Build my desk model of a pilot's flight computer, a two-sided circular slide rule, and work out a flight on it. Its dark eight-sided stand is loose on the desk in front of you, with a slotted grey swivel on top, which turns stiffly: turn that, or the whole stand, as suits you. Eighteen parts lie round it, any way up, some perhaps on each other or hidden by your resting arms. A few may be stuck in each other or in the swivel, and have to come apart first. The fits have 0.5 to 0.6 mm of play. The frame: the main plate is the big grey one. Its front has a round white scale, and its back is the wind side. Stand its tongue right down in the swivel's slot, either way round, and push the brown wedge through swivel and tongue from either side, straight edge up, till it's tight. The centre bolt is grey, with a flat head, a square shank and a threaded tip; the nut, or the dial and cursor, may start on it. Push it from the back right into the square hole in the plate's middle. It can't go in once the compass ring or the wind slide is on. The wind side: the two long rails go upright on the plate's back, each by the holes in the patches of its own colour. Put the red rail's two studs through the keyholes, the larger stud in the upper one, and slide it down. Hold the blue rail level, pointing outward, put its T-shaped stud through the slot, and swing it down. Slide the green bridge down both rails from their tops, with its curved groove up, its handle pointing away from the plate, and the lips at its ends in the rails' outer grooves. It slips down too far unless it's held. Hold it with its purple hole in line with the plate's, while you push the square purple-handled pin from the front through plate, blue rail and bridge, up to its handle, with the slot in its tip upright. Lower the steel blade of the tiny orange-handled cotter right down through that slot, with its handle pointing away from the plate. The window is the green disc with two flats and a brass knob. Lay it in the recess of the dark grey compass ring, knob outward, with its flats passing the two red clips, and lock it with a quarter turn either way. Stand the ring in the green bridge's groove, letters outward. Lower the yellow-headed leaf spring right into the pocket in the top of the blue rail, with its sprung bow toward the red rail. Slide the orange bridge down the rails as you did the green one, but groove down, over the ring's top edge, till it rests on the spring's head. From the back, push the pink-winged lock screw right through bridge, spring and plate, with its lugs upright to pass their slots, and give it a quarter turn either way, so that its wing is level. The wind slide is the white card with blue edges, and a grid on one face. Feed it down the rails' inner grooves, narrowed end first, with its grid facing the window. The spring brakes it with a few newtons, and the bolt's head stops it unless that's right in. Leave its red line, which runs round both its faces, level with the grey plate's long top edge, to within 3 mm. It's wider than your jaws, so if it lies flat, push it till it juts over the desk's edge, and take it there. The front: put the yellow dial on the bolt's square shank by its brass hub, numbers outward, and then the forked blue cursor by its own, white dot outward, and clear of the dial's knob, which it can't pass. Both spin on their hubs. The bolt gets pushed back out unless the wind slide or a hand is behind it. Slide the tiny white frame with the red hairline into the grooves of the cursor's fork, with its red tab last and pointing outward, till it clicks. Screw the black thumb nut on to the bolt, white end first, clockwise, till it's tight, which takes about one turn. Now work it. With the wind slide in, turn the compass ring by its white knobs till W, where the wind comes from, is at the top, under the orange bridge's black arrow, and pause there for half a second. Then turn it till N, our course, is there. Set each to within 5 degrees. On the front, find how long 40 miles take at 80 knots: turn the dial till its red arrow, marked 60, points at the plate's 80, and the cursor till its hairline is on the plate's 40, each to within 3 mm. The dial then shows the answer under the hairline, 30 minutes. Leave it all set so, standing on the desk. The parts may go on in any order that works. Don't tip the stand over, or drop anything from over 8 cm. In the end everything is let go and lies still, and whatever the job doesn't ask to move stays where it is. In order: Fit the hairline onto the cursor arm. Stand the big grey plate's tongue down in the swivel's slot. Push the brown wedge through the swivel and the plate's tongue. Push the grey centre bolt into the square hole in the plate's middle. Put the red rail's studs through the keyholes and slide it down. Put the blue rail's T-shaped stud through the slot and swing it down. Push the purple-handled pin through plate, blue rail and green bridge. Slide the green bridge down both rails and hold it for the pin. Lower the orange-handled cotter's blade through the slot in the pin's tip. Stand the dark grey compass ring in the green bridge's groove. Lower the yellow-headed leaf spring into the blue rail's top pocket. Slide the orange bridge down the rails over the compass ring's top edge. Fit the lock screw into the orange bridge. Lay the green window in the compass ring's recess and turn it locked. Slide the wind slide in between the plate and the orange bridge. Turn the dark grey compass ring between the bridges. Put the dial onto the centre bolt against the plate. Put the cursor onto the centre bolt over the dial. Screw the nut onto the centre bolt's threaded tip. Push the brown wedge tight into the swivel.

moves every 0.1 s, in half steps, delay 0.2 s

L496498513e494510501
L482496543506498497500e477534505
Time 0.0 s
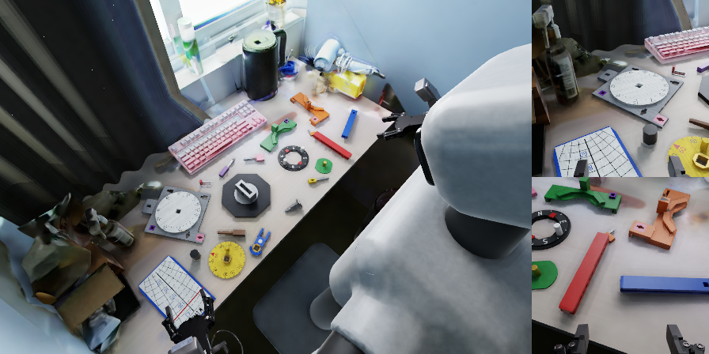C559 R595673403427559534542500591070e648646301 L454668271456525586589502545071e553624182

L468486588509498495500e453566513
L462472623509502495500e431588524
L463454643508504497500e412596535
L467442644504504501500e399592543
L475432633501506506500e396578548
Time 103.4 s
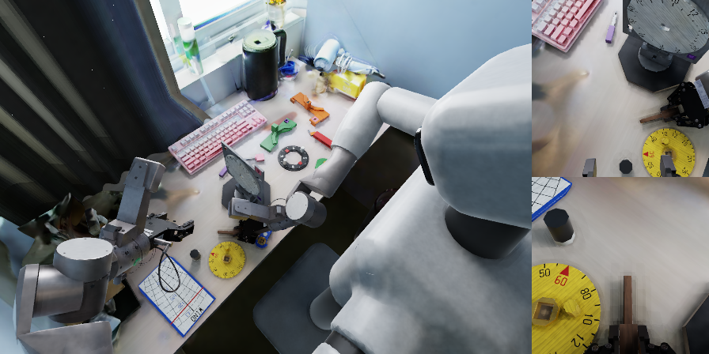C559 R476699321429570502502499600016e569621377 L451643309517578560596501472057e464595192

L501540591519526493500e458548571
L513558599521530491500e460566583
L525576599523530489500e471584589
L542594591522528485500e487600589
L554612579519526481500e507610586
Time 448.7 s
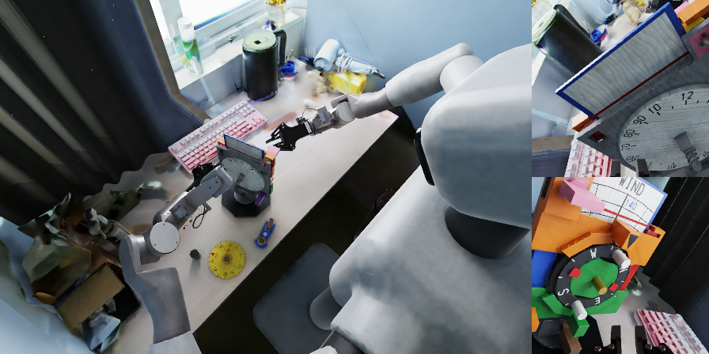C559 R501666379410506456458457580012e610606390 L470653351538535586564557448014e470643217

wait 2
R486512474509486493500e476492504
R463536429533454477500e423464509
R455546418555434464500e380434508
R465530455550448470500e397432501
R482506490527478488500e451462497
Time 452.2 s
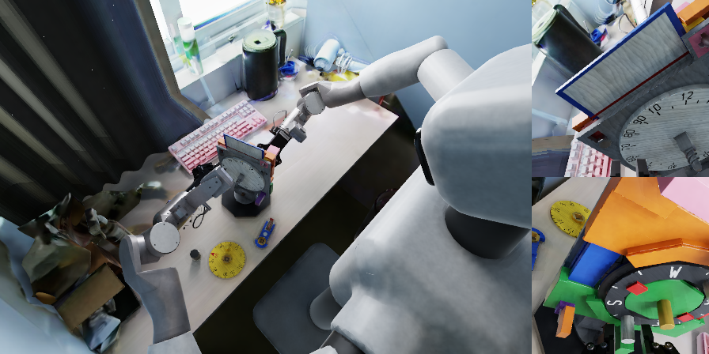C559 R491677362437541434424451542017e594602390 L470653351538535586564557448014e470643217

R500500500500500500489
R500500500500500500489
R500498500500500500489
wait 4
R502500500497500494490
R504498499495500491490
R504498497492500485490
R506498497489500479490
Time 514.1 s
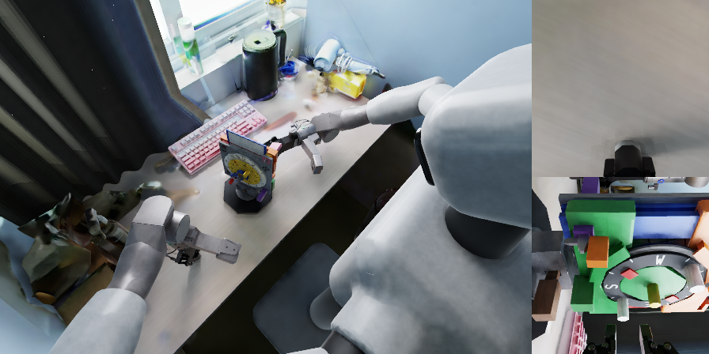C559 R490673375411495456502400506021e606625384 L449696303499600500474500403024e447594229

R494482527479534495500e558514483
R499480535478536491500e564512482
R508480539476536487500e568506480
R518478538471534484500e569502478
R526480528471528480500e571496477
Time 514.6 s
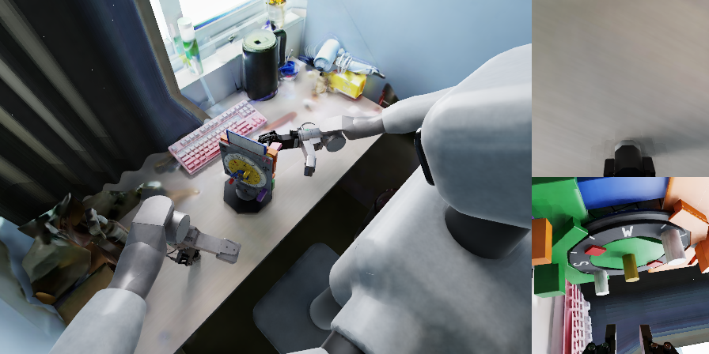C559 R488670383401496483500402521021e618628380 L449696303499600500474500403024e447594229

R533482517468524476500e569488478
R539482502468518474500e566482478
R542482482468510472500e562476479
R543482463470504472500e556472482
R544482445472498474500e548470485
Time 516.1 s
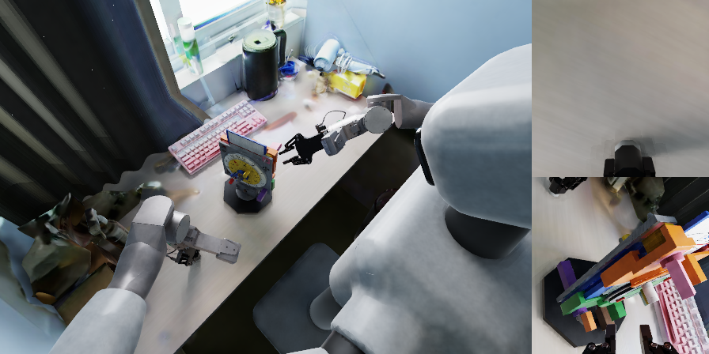C559 R510661363413547485457442569021e648615371 L449696303499600500474500403024e447593229

hold
L500494500
L500486500
L498480500
L498478502
L498486502
L498494500e500488502
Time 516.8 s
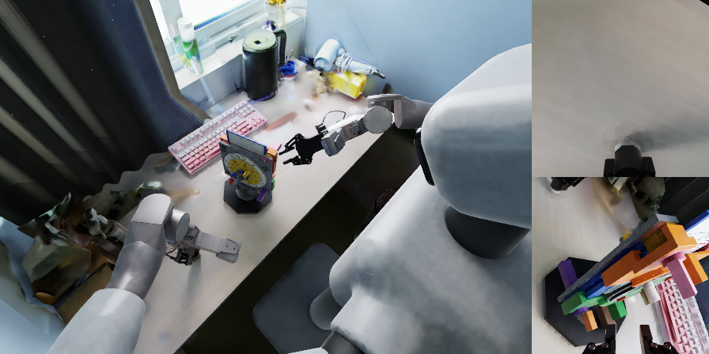C559 R511661363413547485457442569021e648615371 L449694303500600500474500403024e447593229

Le500488502
hold
hold
L505500505502498498490e500502500
L516498516505492491490e499508496
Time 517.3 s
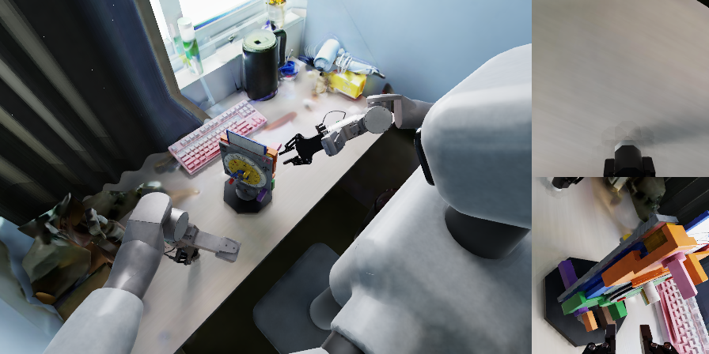C559 R511661363413547485457442569021e648615371 L449693303499600500474500403024e447591228

L533492530510482484490e501516492
L546486540515472480490e502524486
L555480544518464473490e505530477
L560470550517456467490e506536475
L554460551517450463490e508540473
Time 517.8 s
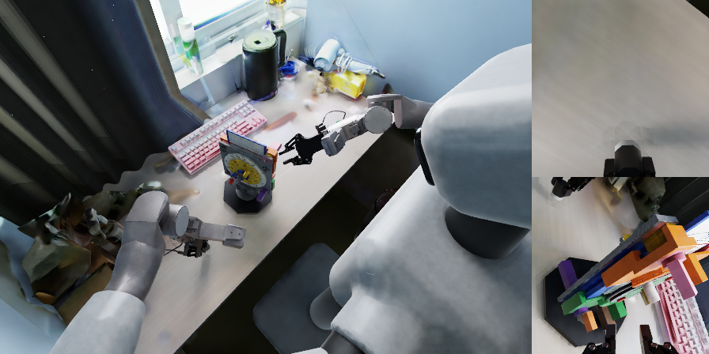C559 R511661363413547485457442569021e648615371 L457691310512599509491510401024e448595227

L548450550514446459490e511540466
L538442541512442456490e513538464
L527436534509442454490e516536459
L513434522503442453490e518532457
L504432512499444454490e520528457
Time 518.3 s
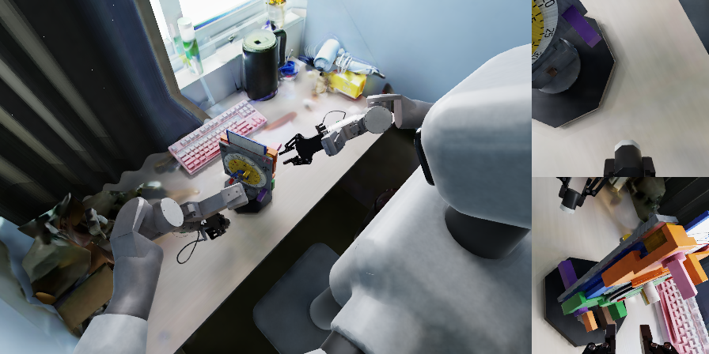C559 R511661363413547485457442569021e648615371 L471678322537587533544515411024e450604219

L498432500498448456490e522522454
L494436489494454456490e522516454
L493440481492458459490e522510458
L493442477490464461490e520506461
L494448473489470465490e519502465
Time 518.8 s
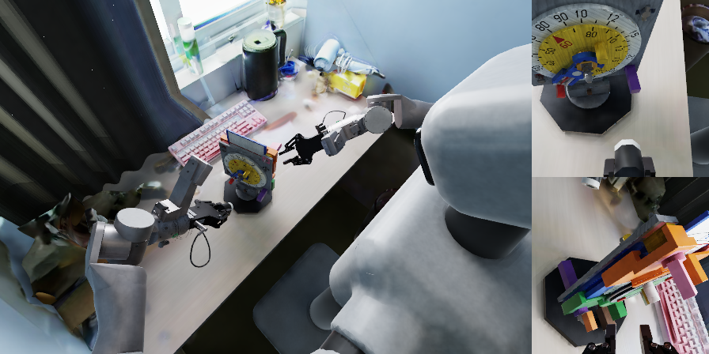C559 R511661363413547485457442569021e648615371 L473660323551569552580485442024e455609209

L496452472490476471490e516498469
L500460474490482475490e514496474
L501468478491486481490e511496480
L499478482494490487490e508496485
L499486490497494492490e505496491
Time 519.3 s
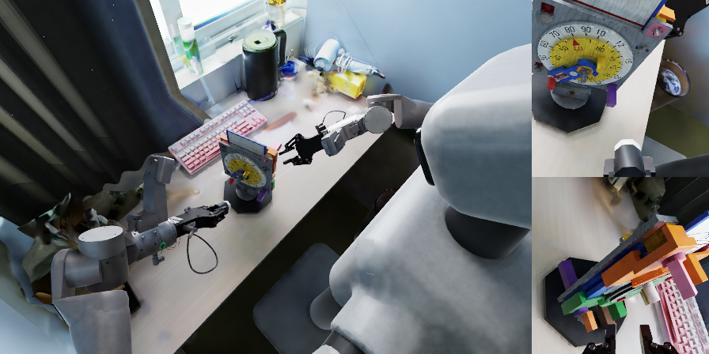C559 R511661363413547485457442569021e648615371 L474647317557558558582456464024e459610201

L497496494e501498496
L496500499
hold
hold
hold
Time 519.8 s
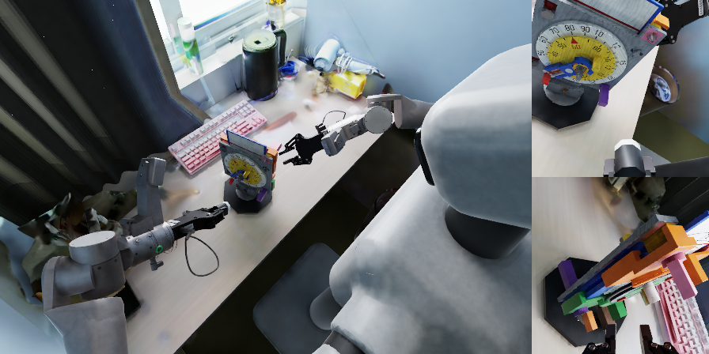C559 R511661363413547485457442569021e648615371 L474645315558557559581451468024e460610199

L501502508503498495490e501510504
L511510535507494479490e500536516
L520524564512486458490e507570531
L520540582516474441490e520596538
L515558587512464431490e539612535
L507576578506460428490e557614532
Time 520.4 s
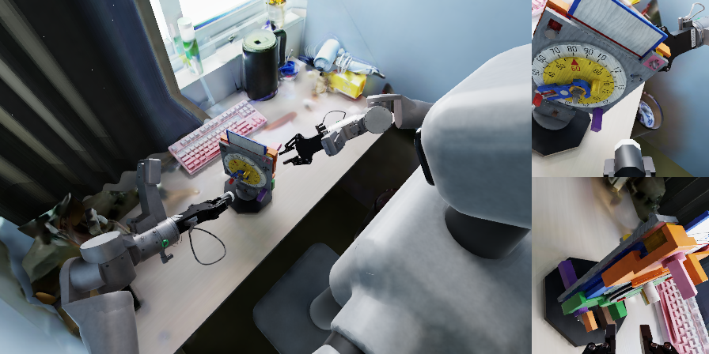C559 R511661363413547485457442569021e648615371 L476647325563539567571437469024e462619203

L501586563500460431490e567602527
L496584543495466442490e563578517
L497562523495478464490e544548510
L497528508498490486490e520518501
L496504503
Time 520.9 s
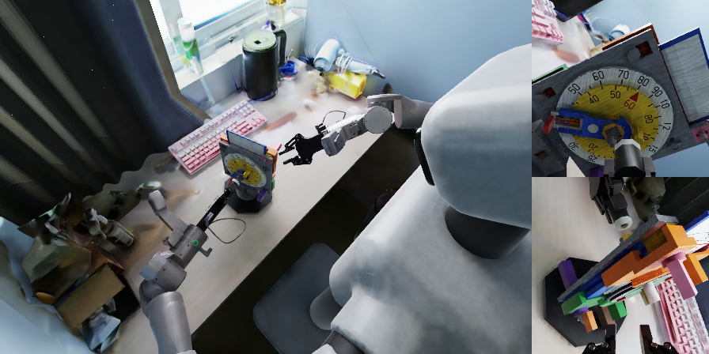C559 R511661363413547485457442569021e648615371 L477664341550505586534407485024e474642210

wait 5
L502500498
L502500498500502500490
L504500501492502489490
L503502508487500478490
L506500511486500472490
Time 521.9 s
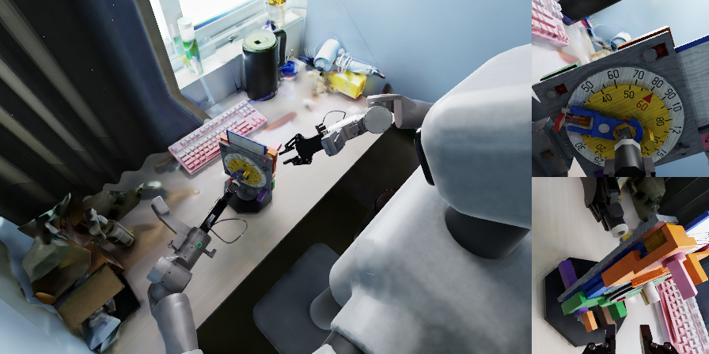C559 R511661363413547485457442569021e648615371 L477666342548503588529405487024e476645211

L506500511484500472490
L504498512484500472490
L504498512484500472490
L506500511484500474490
L507500509486500476490e482488505
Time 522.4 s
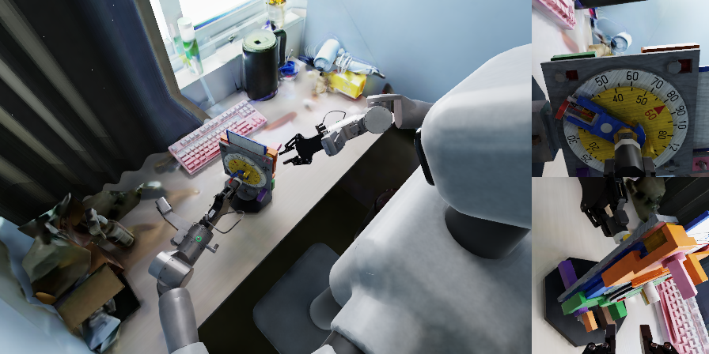C559 R511661363413547485457442569021e648615371 L479666344549503587503400501024e477646213

L507500507491500483490e482486503
L507502505493502491490
L507500503495502495490
L504500499
hold
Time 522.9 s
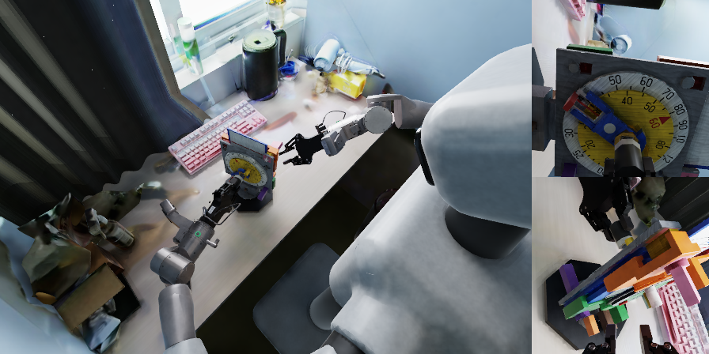C559 R511661363413547485457442569021e648615371 L479666346548503587486402511024e474645215

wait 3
L502500498
L499500496
L497500490
L494500489
L492500489
L493500491
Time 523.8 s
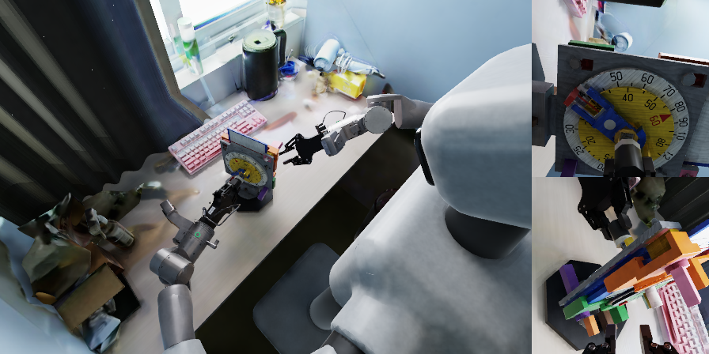C559 R511661363413547485457442569021e648615371 L479666345549503587486402511024e474645214

L493500493
L495500497
hold
hold
hold
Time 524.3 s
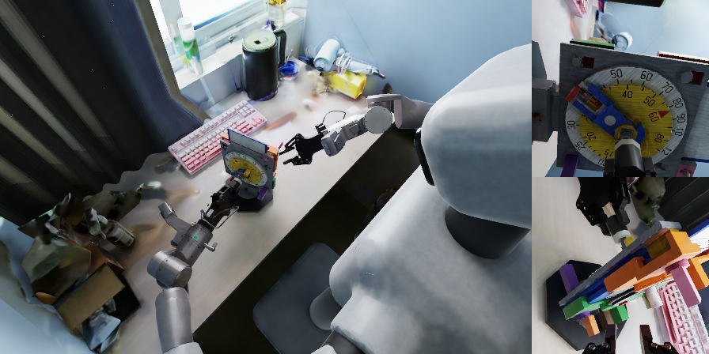C559 R511661363413547485457442569021e648615371 L478666344549503587486402511024e474644213

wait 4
L500500502
L503500504502498500490
L503500506
L507500507
L505498509
L507498509
L507500509
L507500509
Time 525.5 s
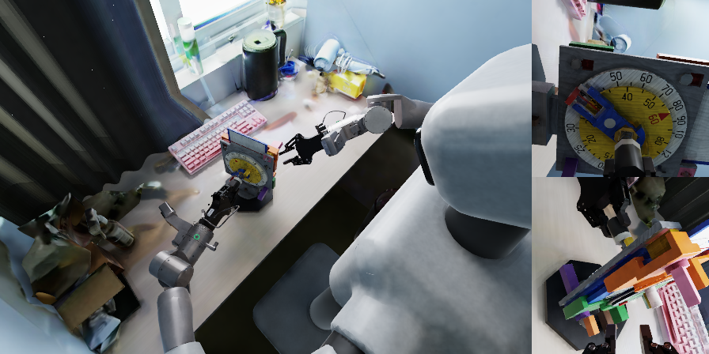C559 R511661363413547485457442569021e648615371 L479666345548502588486402510024e474645213

L505500509
L501500508
L501498506500500502490
L503498504503500504490
L505498503500500498490
